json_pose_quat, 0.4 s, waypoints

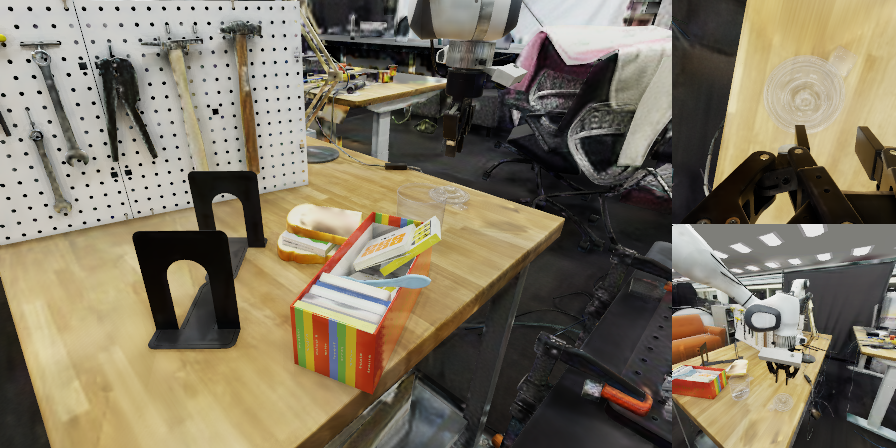R 575 -228 118, 0 5 -100, -24 97 5, 40. Camera 132 528 392, 65 -59 -48, -68 -74 -1
{"arm": {"position": [0.575, -0.228, 0.118], "rotation": [0.002, -0.123, 0.992, 0.025], "gripper": 0.040}}

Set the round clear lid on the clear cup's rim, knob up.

{"arm": {"position": [0.575, -0.235, 0.125], "rotation": [0.001, -0.133, 0.991, 0.001], "gripper": 0.041}}
